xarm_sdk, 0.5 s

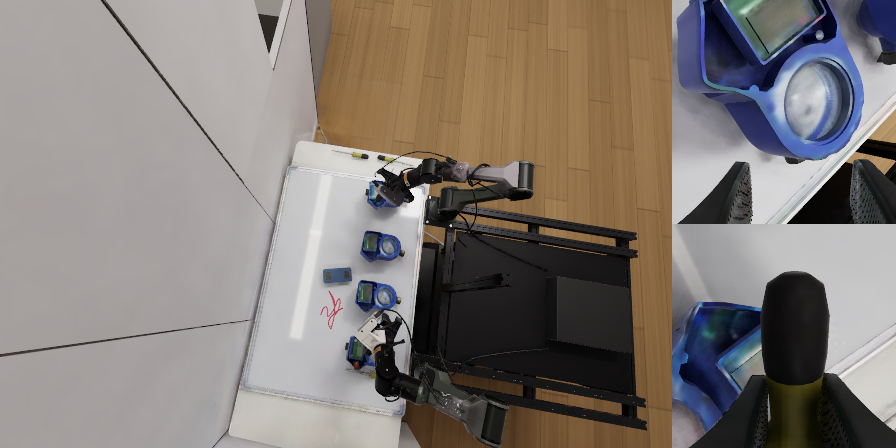R 242 -298 193, 52 6 -85, 81 -36 47, 18. L 192 148 201, 2 -61 -79, -45 -71 53, 38. Camera 342 119 1288, 4 -24 -97, -99 -16 0
right.set_servo_cartesian([241.8, -298.4, 192.7, 151.2, -13.7, 73.6])
right.set_gripper_position(155)
left.set_servo_cartesian([191.5, 147.6, 200.9, 146.0, -17.0, -21.2])
left.set_gripper_position(321)

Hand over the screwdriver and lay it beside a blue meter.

right.set_servo_cartesian([233.4, -236.1, 205.9, 142.4, -8.7, 97.3])
right.set_gripper_position(0)
left.set_servo_cartesian([195.5, 59.9, 223.8, 136.5, -14.5, -27.0])
left.set_gripper_position(325)
